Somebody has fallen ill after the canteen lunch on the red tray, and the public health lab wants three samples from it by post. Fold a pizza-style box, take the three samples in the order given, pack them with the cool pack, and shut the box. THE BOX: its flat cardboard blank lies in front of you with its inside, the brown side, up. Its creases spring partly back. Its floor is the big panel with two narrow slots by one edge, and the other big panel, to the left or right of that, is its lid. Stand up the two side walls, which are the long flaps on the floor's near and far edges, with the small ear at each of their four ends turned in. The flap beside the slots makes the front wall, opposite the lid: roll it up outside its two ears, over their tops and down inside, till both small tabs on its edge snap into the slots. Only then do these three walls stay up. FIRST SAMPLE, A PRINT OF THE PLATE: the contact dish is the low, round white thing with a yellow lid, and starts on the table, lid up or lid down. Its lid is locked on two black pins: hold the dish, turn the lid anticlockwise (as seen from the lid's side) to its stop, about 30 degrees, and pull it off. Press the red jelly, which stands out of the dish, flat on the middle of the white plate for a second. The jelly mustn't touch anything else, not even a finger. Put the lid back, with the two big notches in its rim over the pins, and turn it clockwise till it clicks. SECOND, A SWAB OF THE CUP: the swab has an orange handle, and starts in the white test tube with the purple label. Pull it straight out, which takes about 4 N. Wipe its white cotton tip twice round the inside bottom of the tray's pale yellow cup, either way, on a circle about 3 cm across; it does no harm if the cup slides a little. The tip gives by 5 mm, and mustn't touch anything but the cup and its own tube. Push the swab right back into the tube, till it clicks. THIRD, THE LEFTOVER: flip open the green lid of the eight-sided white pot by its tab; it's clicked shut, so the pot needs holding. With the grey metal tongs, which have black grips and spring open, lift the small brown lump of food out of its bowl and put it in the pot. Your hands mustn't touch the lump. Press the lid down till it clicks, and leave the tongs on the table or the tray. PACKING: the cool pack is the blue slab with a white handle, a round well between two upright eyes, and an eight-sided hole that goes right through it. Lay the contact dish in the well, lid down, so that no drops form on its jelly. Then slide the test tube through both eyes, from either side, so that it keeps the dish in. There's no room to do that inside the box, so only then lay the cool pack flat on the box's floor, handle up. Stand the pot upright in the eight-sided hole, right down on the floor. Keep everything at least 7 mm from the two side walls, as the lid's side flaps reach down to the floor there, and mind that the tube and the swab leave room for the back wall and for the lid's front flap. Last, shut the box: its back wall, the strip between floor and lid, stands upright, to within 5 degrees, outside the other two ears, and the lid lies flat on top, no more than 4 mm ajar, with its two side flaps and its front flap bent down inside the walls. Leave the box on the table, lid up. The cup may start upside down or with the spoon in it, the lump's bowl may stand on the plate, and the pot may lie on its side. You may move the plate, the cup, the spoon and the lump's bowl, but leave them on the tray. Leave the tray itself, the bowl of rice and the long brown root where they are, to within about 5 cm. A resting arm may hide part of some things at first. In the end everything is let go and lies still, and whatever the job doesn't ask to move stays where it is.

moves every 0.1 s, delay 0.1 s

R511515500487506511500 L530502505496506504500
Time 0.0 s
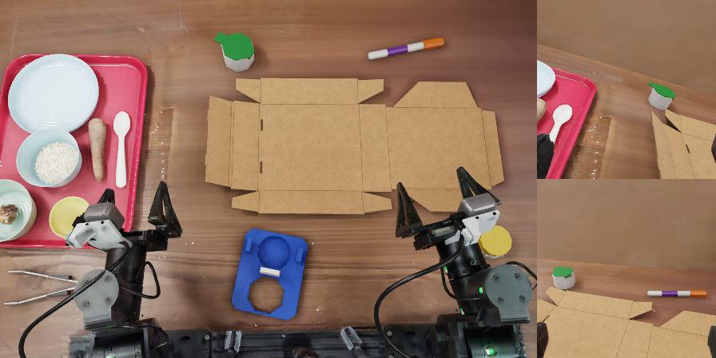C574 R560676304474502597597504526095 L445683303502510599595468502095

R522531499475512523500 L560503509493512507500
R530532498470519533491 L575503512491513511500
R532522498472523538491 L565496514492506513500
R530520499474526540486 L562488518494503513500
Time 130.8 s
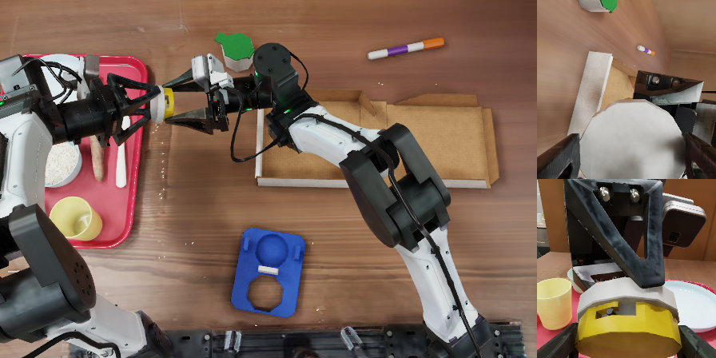C574 R455681338401501487487499599055 L451681340579543545538410520060

R499498499 L501499501527512503490
R499498500 L501500501520509502490
L501500501513507501490
L501501501504503499490
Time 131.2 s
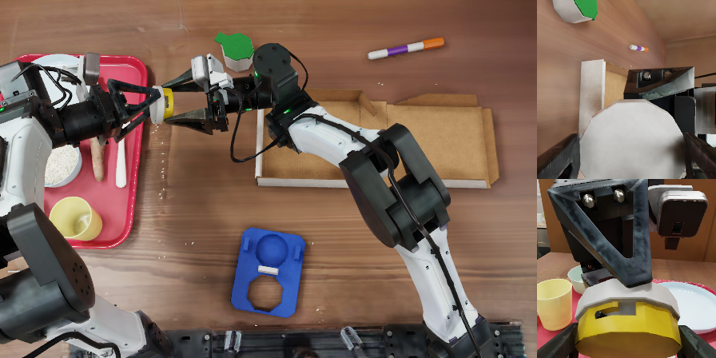C574 R455681338401500486486498599055 L451680340581537546541409501060

L501501502497500498490
L500501502497500498490
L498500501
L499500502
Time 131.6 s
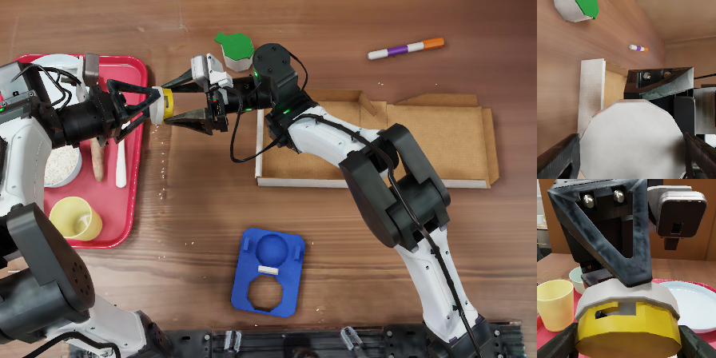C574 R455681338401500486486501599055 L451680339581538546540409504060

R500498501 L498499503
R500498502 L498499504
R500498502 L498499504
R500498502 L498499505
R500498502 L498499504
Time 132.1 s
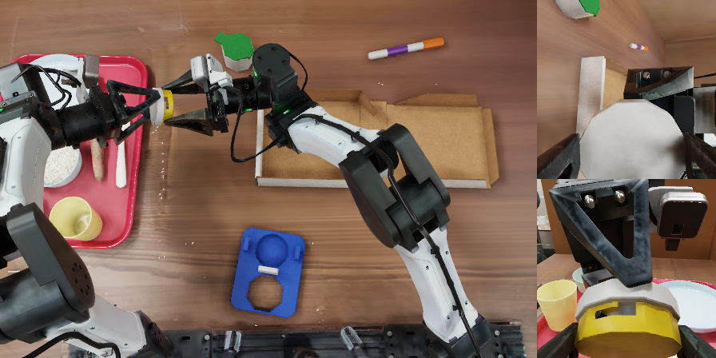C574 R455681337401500485485502599055 L451681339581538545540409505060

R500498502 L499499505
R500498502 L499499504
R500498501 L499499503
L499499502
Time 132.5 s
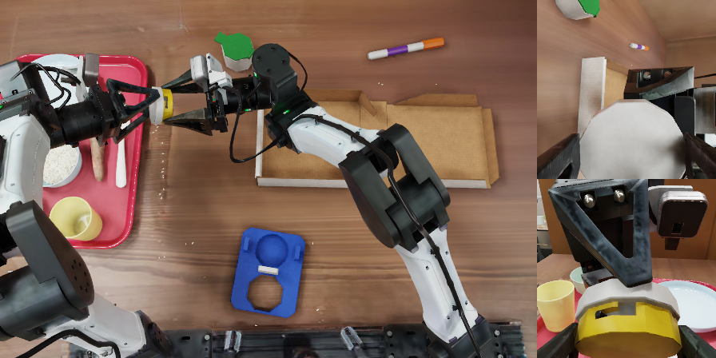C574 R455681338401500486486501599055 L451681339581538545541409504060

hold
hold
hold
hold
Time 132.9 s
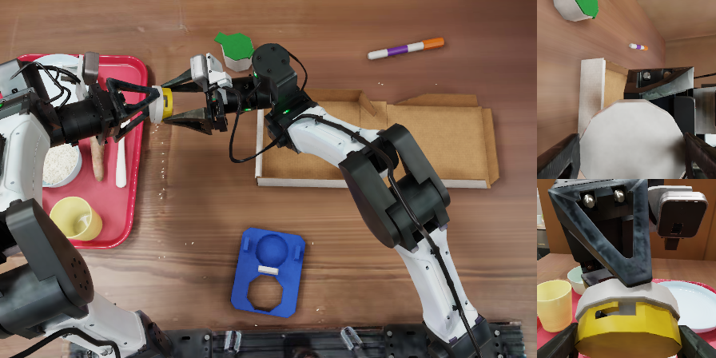C574 R455681338401500487487500599055 L450680340581537545541409503060

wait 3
R501499499500499500521
R501499499500499500521
R501500499500499500518
hold
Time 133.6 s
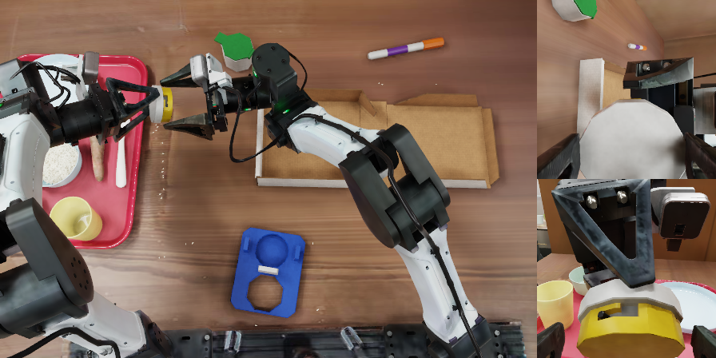C574 R455681338401500486486500599075 L451680340582537545540408503060

hold
hold
R515501504
R530501506
R541502506
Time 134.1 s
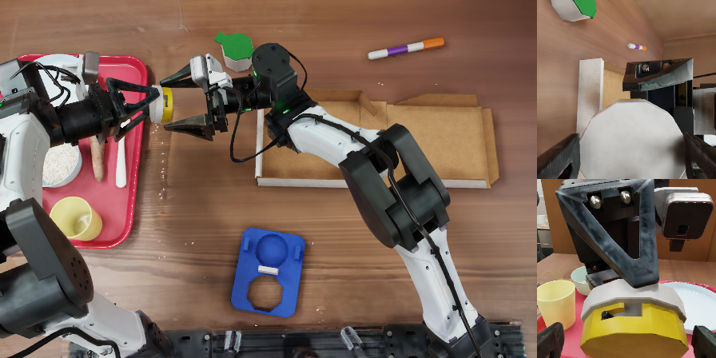C574 R455681337401500485485500599075 L451680340582537545540408503060

R548504511494505498500
R547505513489508496500
R540506511484510495500
R535507511481512495500
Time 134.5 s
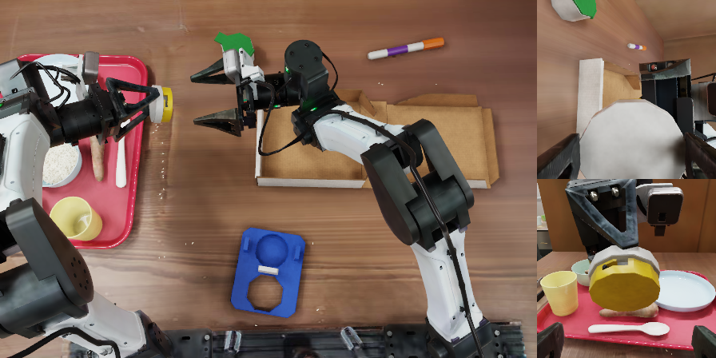C574 R468682340401501490490505599075 L451680340582537545540408503060

R533510514479514494500
R533513517477516494500
R534513520478518494500 L509505490494502505490
R534513520478518494500 L519509480489505510490
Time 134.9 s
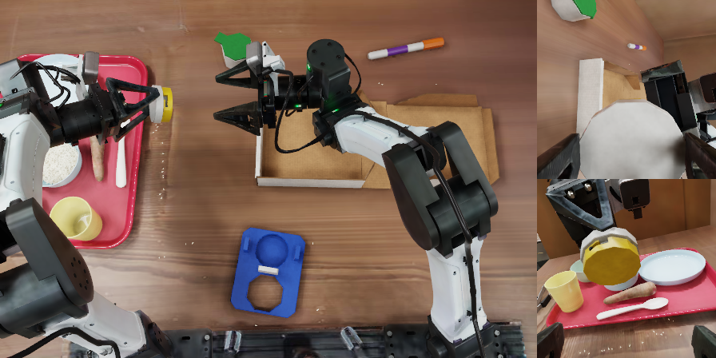C574 R477684343400506499500525597075 L451680340582537544540408504060

R534512520478519494500 L526512472486505516490
R535512520479519495500 L528509470489506521490
R535512519479520495500 L527509465489504523490
R535513519479520495500 L526515461486501522490
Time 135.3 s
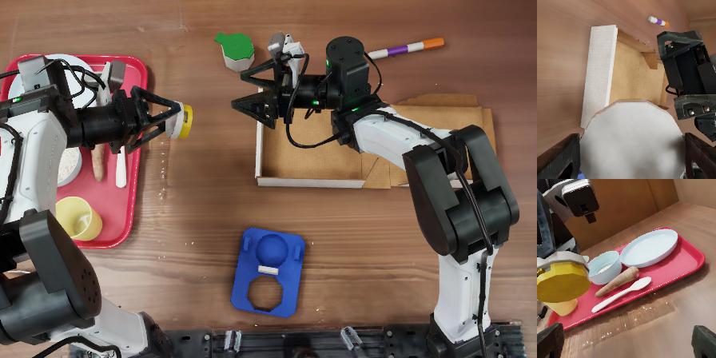C574 R486686348402514512517545588075 L459683333578553533552415512060

R526511514485516496500 L516517470488499517490
R526510514486515497500 L514519469487498518490
R529513514484516496500 L516520467487498520490
R527512512486514497500 L514516470489499517490
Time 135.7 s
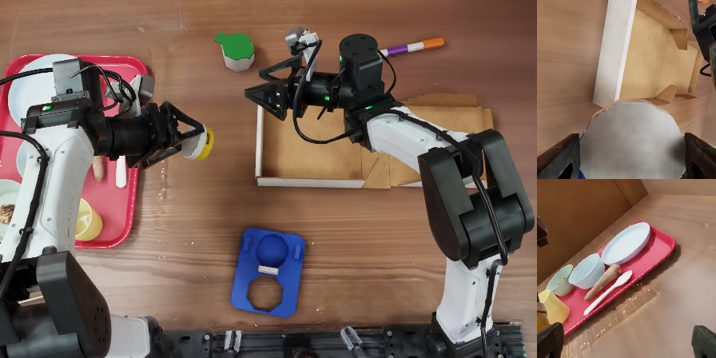C574 R492688352405520522530558576075 L468686324569569524566427518060

R529511514486516497495 L514515469491499518490
R530513513484517497495 L515518467492500520490
R526512510487514497500 L511516471493500517490
R529512512486516497500 L511516470495501519490
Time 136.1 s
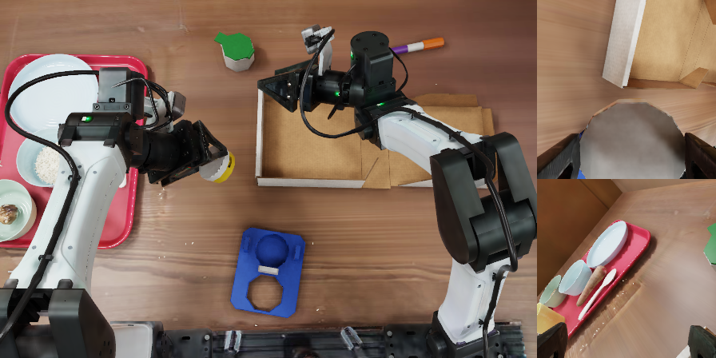C574 R499690355409527530541567562071 L476689316558580516578440520060

R532513513484518496500 L512518468496503522490
R527511511488515497500 L508515472497503518490
R529510513488516497493 L506515473499503519490
R532512513485518497493 L507517471500505522490
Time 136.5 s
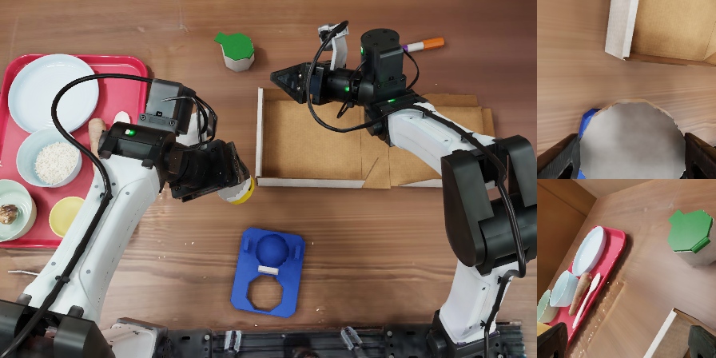C574 R505693358414534537549574546069 L483691308546588510587453516060

R537512516483520497493 L513518466503509524490
R539509520484522497500 L512517467506509524490
R538506522485523497494 L509517469509508523490
R537502523486523497500 L508516472512508523490
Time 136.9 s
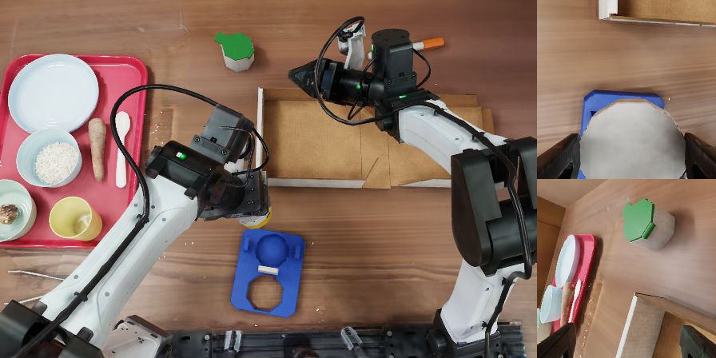C574 R514699361422546542558579522060 L492695298530595506595470501060

R538501523486523497495 L508516475515507522490
R539501523487523497500 L509516477518507520490
R538502523488523497495 L504525484517503516490
R537504521488522496500 L498534491515499513490
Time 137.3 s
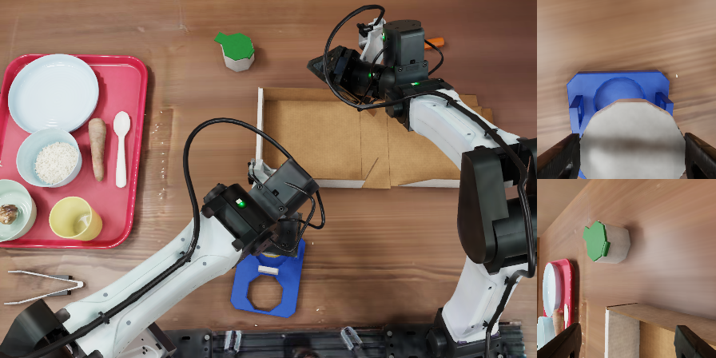C574 R522701365433556548562578496054 L501700287515598513598488483060

R531505517491518497500 L491532497511496510490
R533508518490519496500 L486523500508496509490
R536514518487521496500 L485513502506496508490
R540517521485523496492 L487508503505497506490
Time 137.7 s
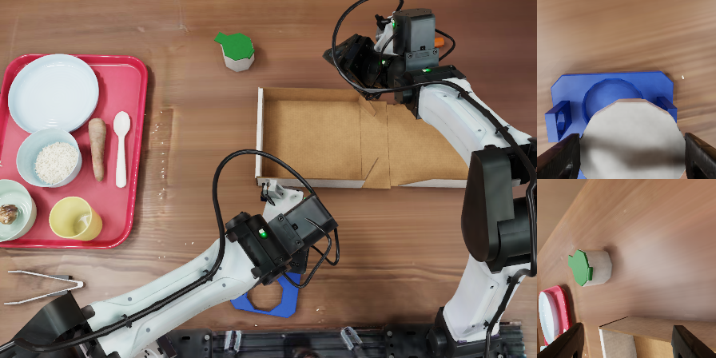C574 R530699369442564551562575477051 L502707284510597521598494481060

R542523521484524496492 L489507502504498506490
R543528519483525495493 L489507502504498505490
R543528519483525495500 L489507502503499505490
R544526519484525494495 L490506502503499504490
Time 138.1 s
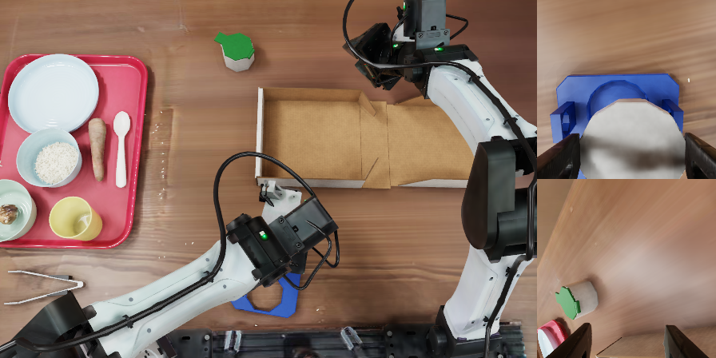C574 R539701374454573550556568453042 L501708285508597523598496483060

R545525520484525494500 L494503502502499503490
R546526519484525494494 L497501501
R546527519485526493500
R545527517486525493495
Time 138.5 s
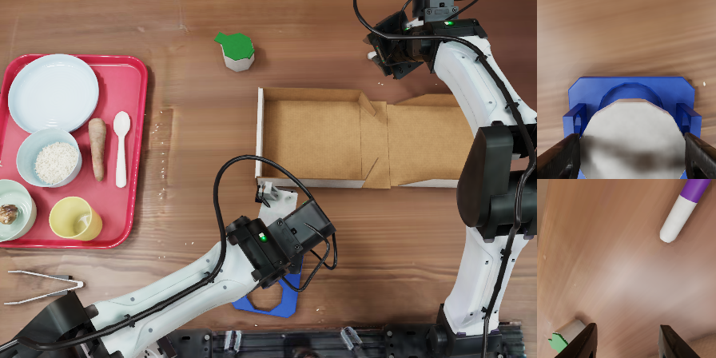C574 R549704379468583546546556431035 L499709285504597525599500484060

R541526514487522493500
R537525512489519494500
R529522508493514495500
R526522506494512495500
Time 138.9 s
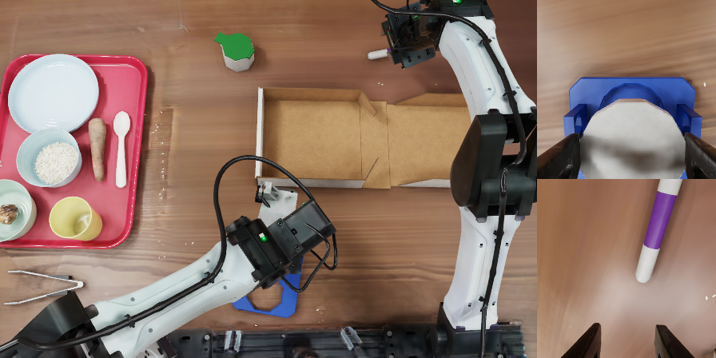C574 R557706383479589541534546418031 L499709285504597526599500484060

R524522504493511495500
R524522504493511495500
R525523504493510495500
R524523503493510495500
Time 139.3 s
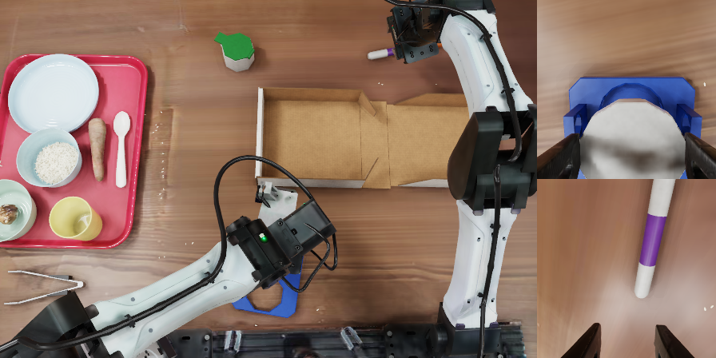C574 R560707385483591539529542414031 L499709285504597526599500484060

R524522504493510495500
R524522503493510495500
R521522502495508495500
R519521500496506496500
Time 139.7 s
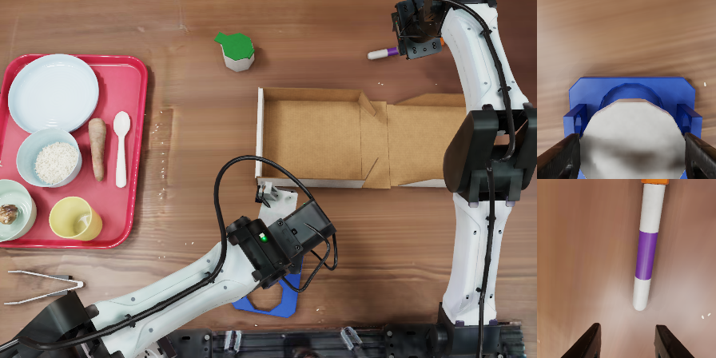C574 R563708386487592536524538411031 L499709285504597526599500484060

R517521499496504496500
R515521499496504496500
R515520499496504496500
R515521499496504496500
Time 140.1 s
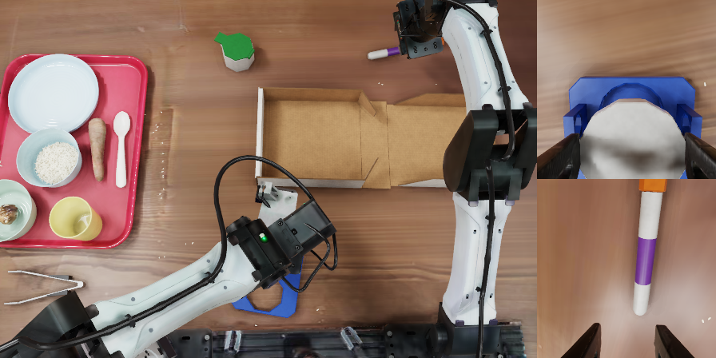C574 R564708387489593536523538410031 L499709285504597526599500484060

R513518498496503497500
R509511498498502498500
R504503499
hold
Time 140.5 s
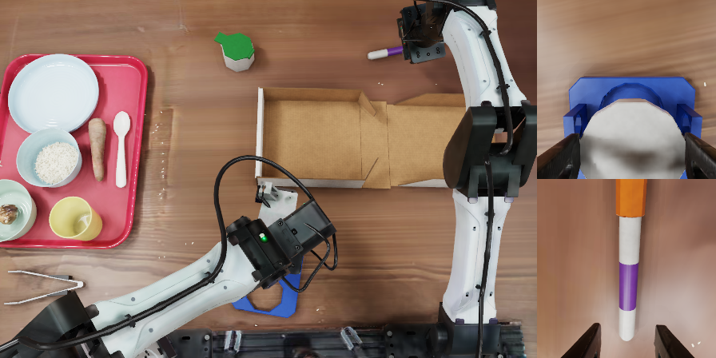C574 R567713386492594533521534408031 L499709285504597526599500484060

hold
hold
R498500499
R498500498
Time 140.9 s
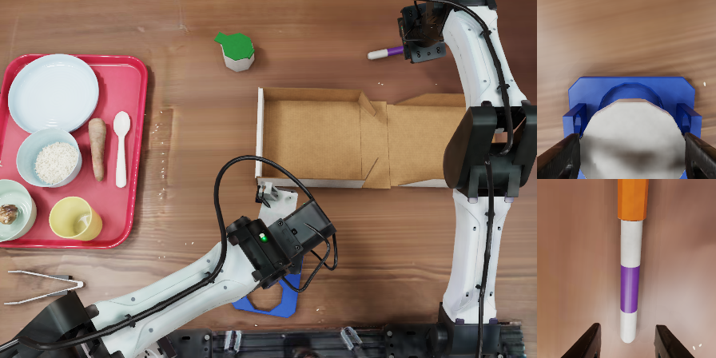C574 R568713387493594534521534408031 L499709285504597525599500484060

R498499499
R498497500
R498496500
R499496500
R499496500
R499496501
R499496501
R499496501
R499496501
R499496501
R499496501
R499496501
R498507506 L500507501
R498519511 L499515502
R498530514500501500500 L499521502
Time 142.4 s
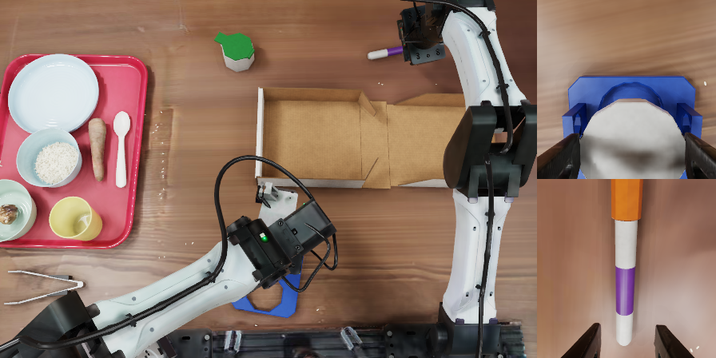C574 R568714387493594534521534408031 L500710285504597525599500484060

R498543515 L497524501
R498550510496502500500 L497521500
R499547506496501500500 L497517500
R499533504497501500500 L497515500
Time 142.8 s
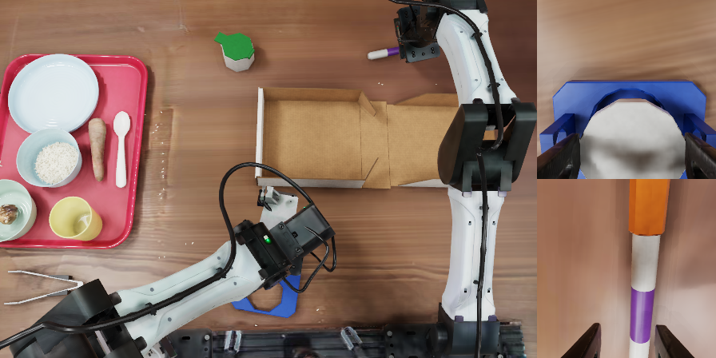C574 R568722391493593535519536409031 L500717285504597525599500484060

R499521503 L498514501
R499518502 L497510500
R499519501 L497506500
R499519500497500500470 L497505500
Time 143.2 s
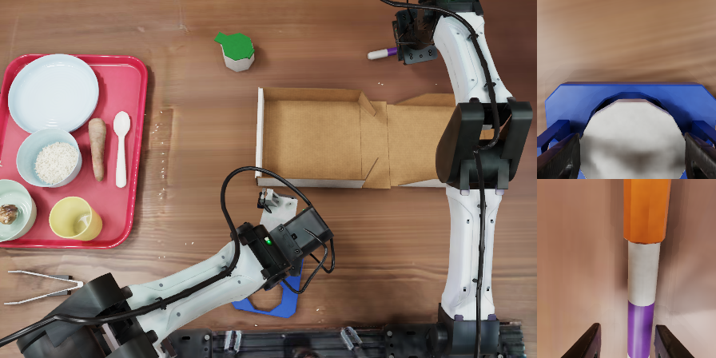C574 R568722392493593536519536409031 L500719285504597525599500484060

R499519500497500500470 L497504500
R499519498497500500490 L497504500
R499514497 L498503500
R499506498 L498502501
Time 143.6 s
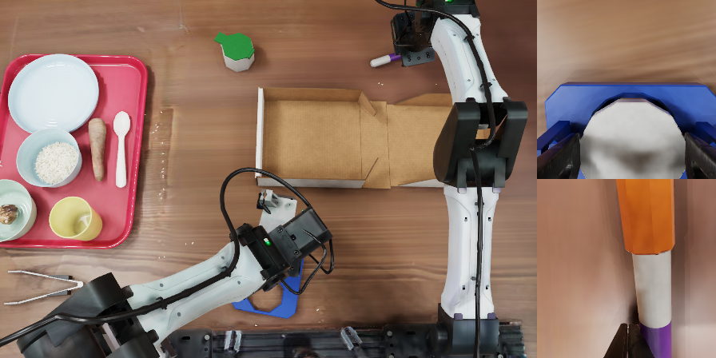C574 R568726392493594534519535408000 L500720285505597525599500484060

R499502499 L498501501
R499502499 L499501501500500500514
R499502499 L499500501500500500509
R499502499 L499500501500500500507
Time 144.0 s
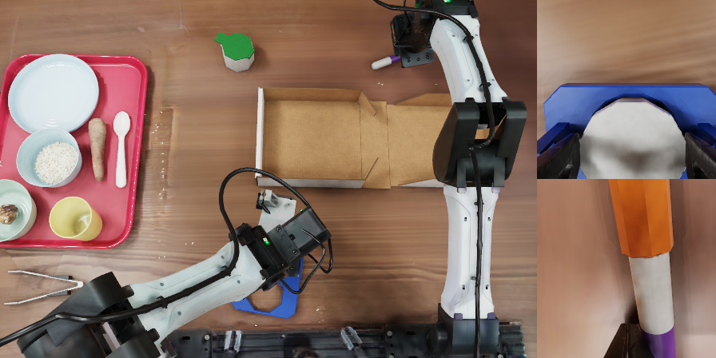C574 R568727392493594534519535408000 L500720285505597525599499483064

R499502498
R500502498
R500502498
R500494496 L499492500
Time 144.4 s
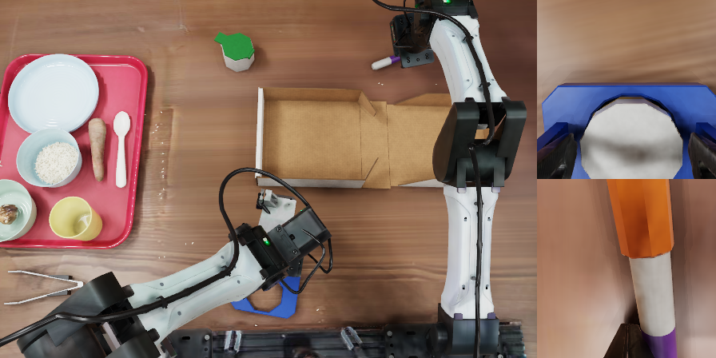C574 R568727392493594534519535408000 L500720285505597525599499483067

R501486494 L499485501
R502479492 L501477502
R502473490 L504470504
R502473493 L510465509504500496500
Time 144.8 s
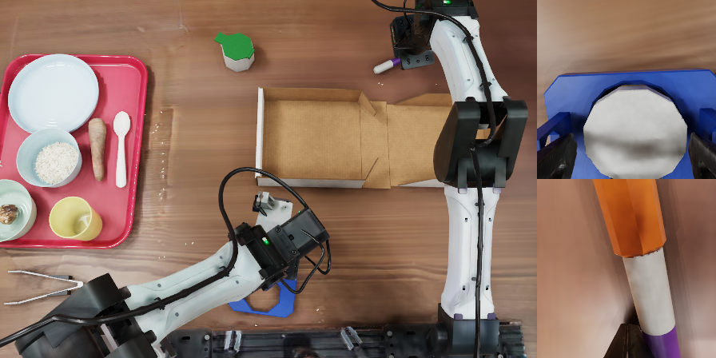C574 R568727391493594533519533408000 L497719283501598522599503483067

R502473498 L511466510505500495500
R502473502503500500500 L511470509505500495500
R502473503503500500500 L509473508504500495500
R502472505504500500500 L509474508504500496500
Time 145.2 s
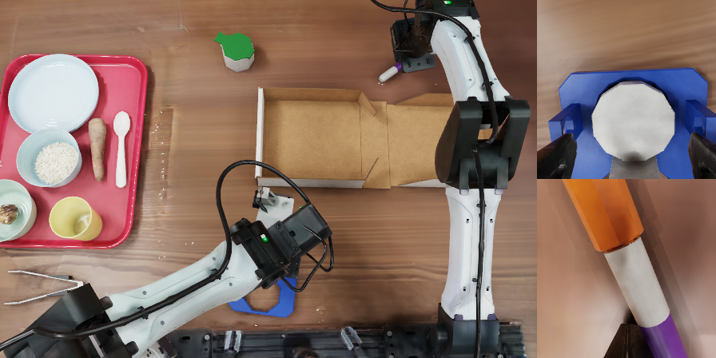C574 R568727388493595529519530406000 L497713284501597522599503483067

R502472507506500500500 L509475508504500496500
R501474508506500500500 L509475508504500496500
R501477506505500500500 L509475507504500495500
R501487504503500500500 L509477507504499495500
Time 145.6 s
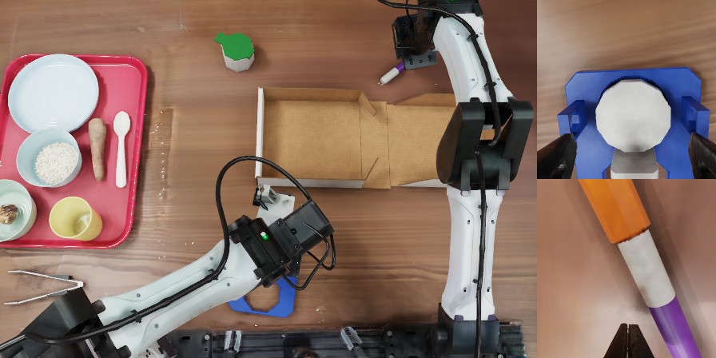C574 R568723388493595531519532407000 L497711284501598522598503483067

R501496502 L508480507504499495500
L508482507504499496500
L508483506504499496500
L508483507504499496500
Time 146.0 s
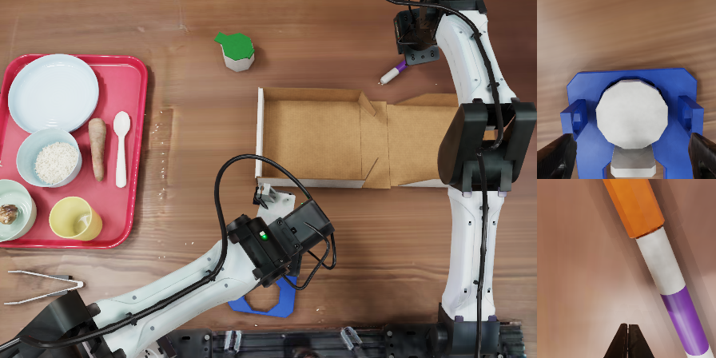C574 R568720389493594533519534408000 L498709284501597522598503483067

L508484506504499496500
L506487506504500496500
L503492503
L501496502
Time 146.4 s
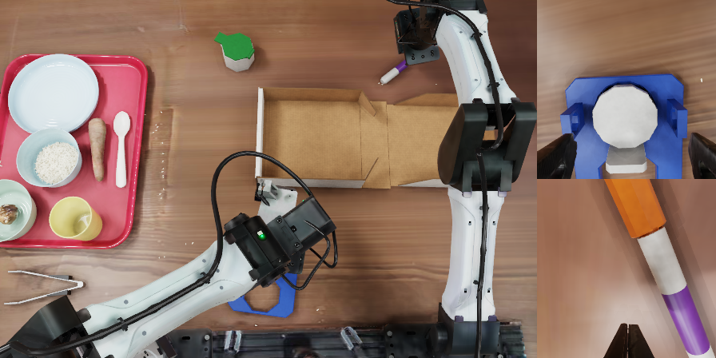C574 R568720389493594533519534408000 L499706285505597525599500483067

L500499501
L500500501
R500502500
hold
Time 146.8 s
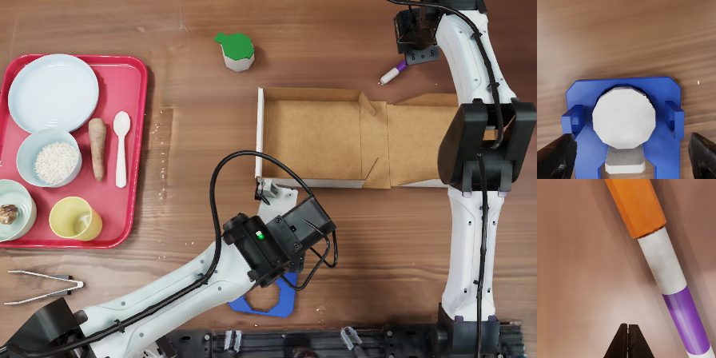C574 R568720390493594534519534408000 L499705285505597526599499483067

R500502499
R500504498
R500505498
R500504498
R501504498
R500504498
R500504498
R500504498
R500504498
R500504498
R500504498
R500504498
R500504498
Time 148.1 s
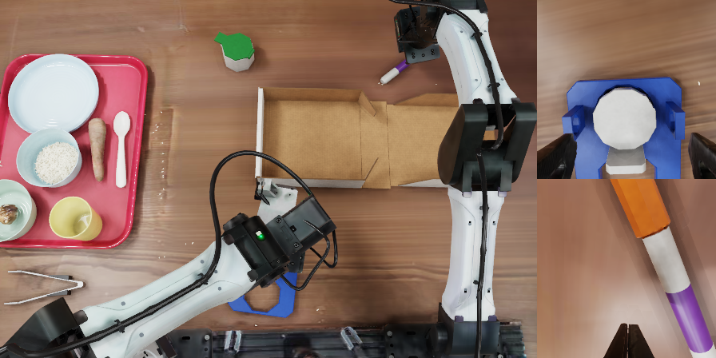C574 R568719390493594534519535408000 L499705285505596526599500483067

R500503499
R500502499
hold
hold
hold
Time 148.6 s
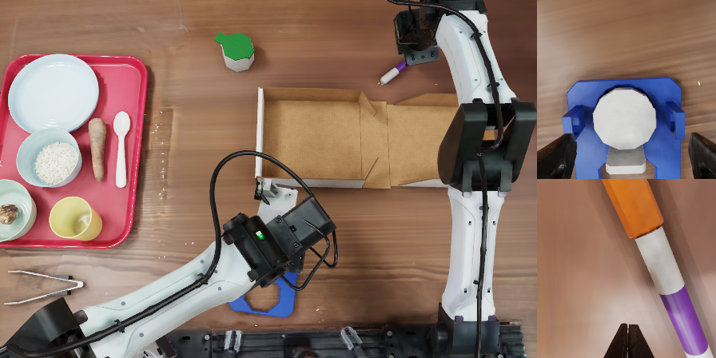C574 R568720389493594533519534408000 L499705285505596526599500483067

hold
R501499498499496497500 L496486502500499499500
R501499495497491494500 L492471505500499498500
R503499494497489492500 L493461507501500496500
R504496498499487491514 L489463515505500490500
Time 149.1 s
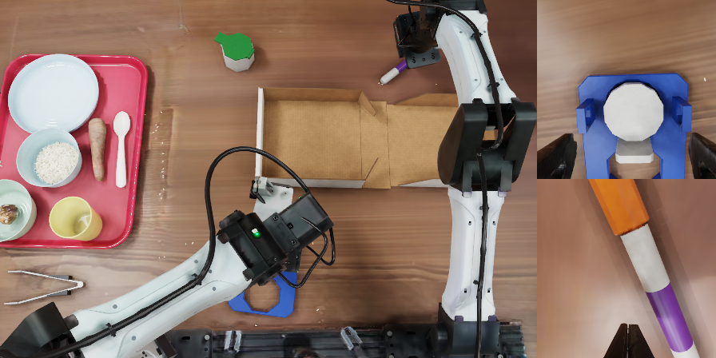C574 R568720387494595529524530408000 L497699286504596526599500486067

R504497497498486490509 L481471518506501488500
R503497497498485490505 L474476519506501487500
R502498499498484490505 L473482517507503489500
R501500497497483489508 L472488514507504491500
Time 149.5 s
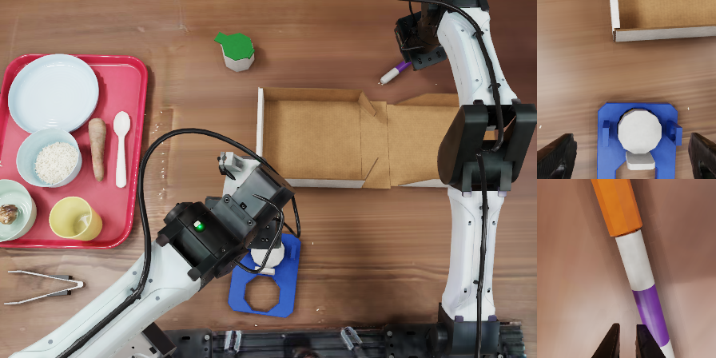C574 R569719384497597525536525410010 L490688294515592537599487491067

R501501497497484490505 L474491512507505493500
R501501496497484489509 L474491513509506494500
R502500496497483489508 L475490514512507495500
R501500497498484490500 L479492511511507496500
